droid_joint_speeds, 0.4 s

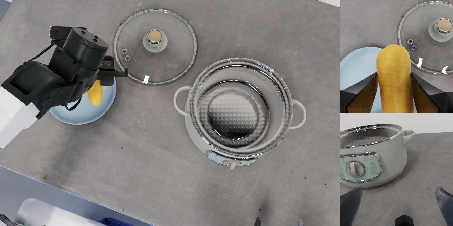R joints 5 1 0 -9 -10 6, 233 -253 118, 94 24 -22, 22 -97 -13, 88. L joints -17 97 91 -52 -20 -28, 422 236 189, 53 19 -83, 29 -96 -3, 37. Camera 227 -10 804, 23 8 -97, 33 -95 0

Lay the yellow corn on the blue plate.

[0.00, 0.00, 0.00, 0.00, 0.00, 0.00, 0.00, 0.23, -0.07, -0.36, 0.26, 0.05, 0.06, 1.00]
